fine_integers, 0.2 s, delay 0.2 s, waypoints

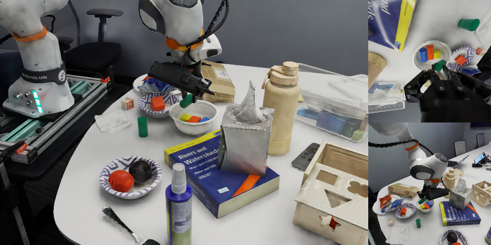R 447 62 114, -5 38 -92, -96 23 15, 33. Camera 689 -820 577, -24 82 -52, 96 28 0
44706,6217,11368,-17718,23006,5016,3319

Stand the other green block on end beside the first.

42392,3670,16539,-17455,24430,3650,2
